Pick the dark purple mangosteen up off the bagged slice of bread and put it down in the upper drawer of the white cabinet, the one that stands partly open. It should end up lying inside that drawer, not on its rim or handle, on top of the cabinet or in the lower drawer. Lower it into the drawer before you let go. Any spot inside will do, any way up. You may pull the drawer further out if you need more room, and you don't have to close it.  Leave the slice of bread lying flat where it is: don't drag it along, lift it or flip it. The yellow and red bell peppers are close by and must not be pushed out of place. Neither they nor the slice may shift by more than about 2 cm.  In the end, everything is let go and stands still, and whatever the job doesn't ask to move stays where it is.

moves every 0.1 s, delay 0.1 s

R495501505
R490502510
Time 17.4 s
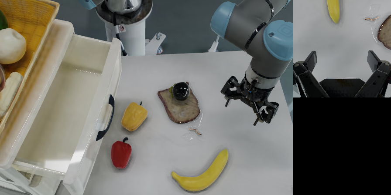C562 R568708345497599489575495434089

R475505524502500500500
R462506537
R447511553504500498500
R435514564506500498500
R427518572507500498500
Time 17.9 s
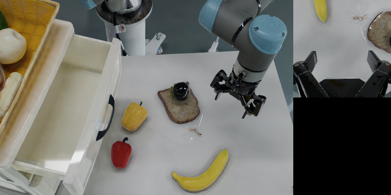C562 R560710353497600491575497434089

R423521576507500498500
R428523571506500498500
R435524565505500498500
R449521550504500498500
R462518538503500499500
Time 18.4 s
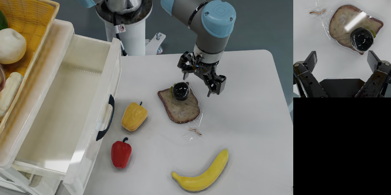C562 R539716374499600498575500434089

R476512524
R486507514
R493503508
R497501504
R499500501
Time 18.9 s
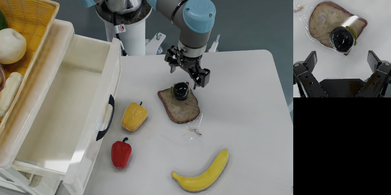C562 R531720382499600500575501434089

hold
hold
R501498499
R501498499
R501498499
R501499499
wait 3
R500504499
R499509500
R498523500
R496537501
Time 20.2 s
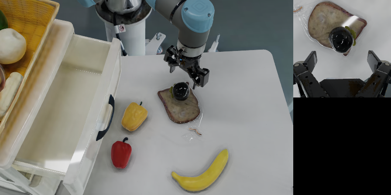C562 R531720382500600500575500434089

R496546501
R497552501
R498549501
R498544501
R499534501
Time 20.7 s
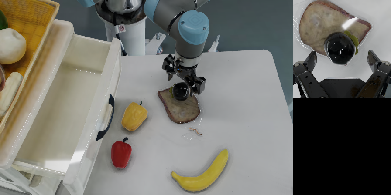C562 R530733382500600500575500434089

R499526501
R499517501500500500460
R499510501500500500460
R499506501500500500460
R499503501
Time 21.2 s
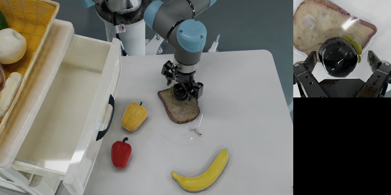C562 R530740382500600500575500434083

R500502501500500500460
R500501501500500500460
R500501500500500500460
R500501500500500500460
hold
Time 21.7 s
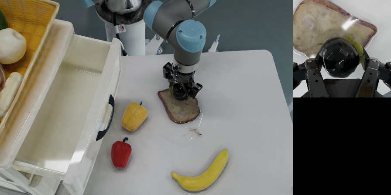C562 R530740382500600500575500434065

hold
R499494500
R499487500
R497466497
R495446492500502500490
R488426484500508500490
R482411476500514501490
R475403467500521501490
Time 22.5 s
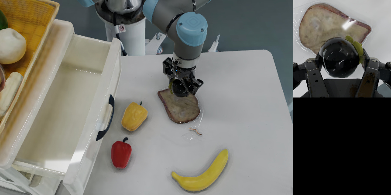C562 R529730380500600500573500432065

R470399461500526501490
R465399456499531501490
R462399452499535501490
R459400451499538502490
R458401450499540502490
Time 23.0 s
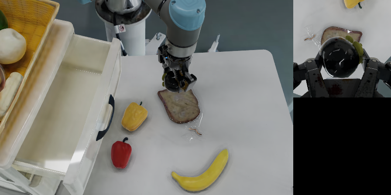C562 R520700368499600500552501415065

R453403450500541502490
R449406451500541502490
R438414453500540502490
R429421455500538502490
R415435460499535502490
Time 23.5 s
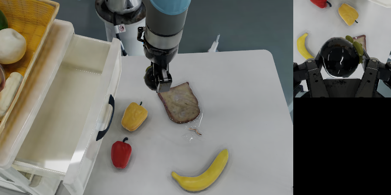C562 R506672353497600500513501401065

R405448464499532501490
R397465471500525501490
R391478476500519501490
R398492484500512501490
R406502490500507500490
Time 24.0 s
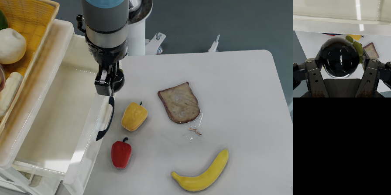C562 R478658343496600501483500402065

R427508496500504500490
R445510500
R465508501
R479507502
R489504501
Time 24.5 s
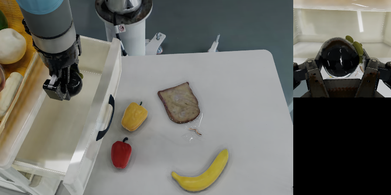C562 R457659341496600501478500402065

R495502501
R498501500
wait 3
R500506500
R500512500
R500528500
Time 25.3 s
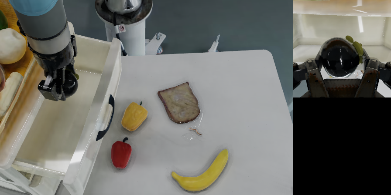C562 R455660341496600501478500403065

R500542501
R500557501
R500567501
R500571501
R500572501
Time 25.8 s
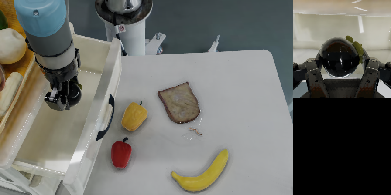C562 R455673341496600501478500403065

R500567501
R500562501
R500552501
R500544501
R500533501
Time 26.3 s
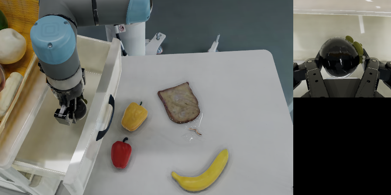C562 R455692341496600501478500403065

R500524501
R500516501
R500509501
R500505500
R500503500
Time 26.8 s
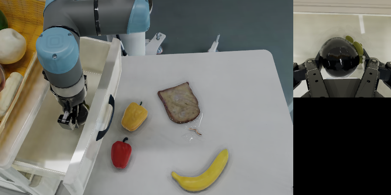C562 R455699341496600501478500403065

hold
R500501500500500500524
R500500500500500500524
R500500501500500500524
R500500501500500500524
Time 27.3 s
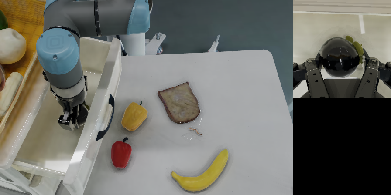C562 R455700341496600501478500403066

R500493501500500500523
R500486500500500500505
R500465500
R500445500
R500424500
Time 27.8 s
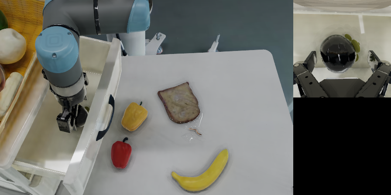C562 R455697341496600501478500403089

R500410501
R500408501
R499410501
R499427502
R499443502
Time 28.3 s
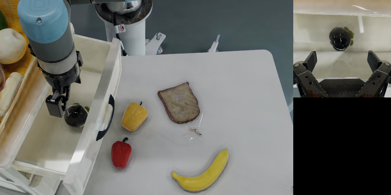C562 R455673341496600501478500403089

R500462502
R500477501
R500487501
R500492501
R500496501
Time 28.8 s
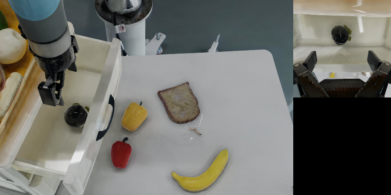C562 R455662341496600501478500403089

R500497501
R500498501
R500498501
R500498501
R500498500
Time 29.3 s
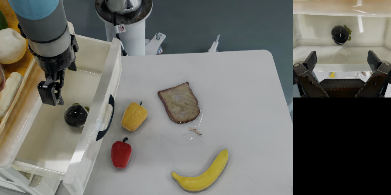C562 R454661341496600501478500403089

hold
hold
hold
hold
hold
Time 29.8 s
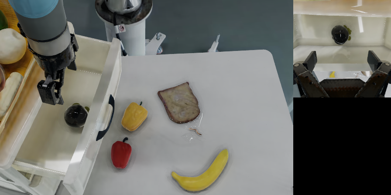C562 R454661341496600501478500403089

hold
hold
hold
hold
hold
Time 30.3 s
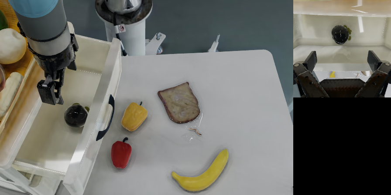C562 R454661341496600501478500403089

done
